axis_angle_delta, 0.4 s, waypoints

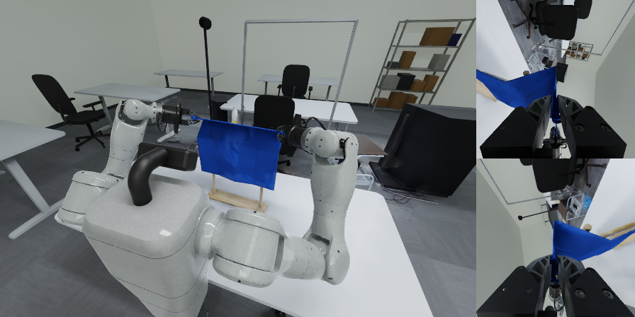R 476 -179 460, 67 70 -25, -38 4 -92, 9. L 512 185 458, 69 -65 -31, 38 -4 93, 9. Camera -225 -255 773, 80 27 -53, 32 -95 0

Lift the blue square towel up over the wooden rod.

right position: 0.9 -0.1 -1.1; rotation: 0.03 1.00 0.01 1.8; gripper: 0.0
left position: 1.0 0.0 -1.0; rotation: -0.09 0.99 0.14 2.2; gripper: 0.0
